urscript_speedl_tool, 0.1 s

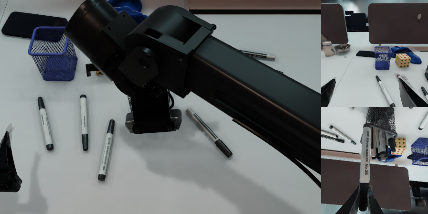R -24 457 380, 5 72 69, -100 8 -1, 13. L -304 528 275, 4 1 100, 100 -1 -4, 88. Camera 687, -2 85 53, 100 2 0

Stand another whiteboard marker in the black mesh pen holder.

speedl(in_tool([-0.052, 0.079, 0.064, 0.02, 0.02, -0.02]), a=5) # right
rq_move(255) # right
speedl(in_tool([0.000, 0.000, 0.000, 0.00, 0.00, 0.00]), a=5) # left
rq_move(0) # left
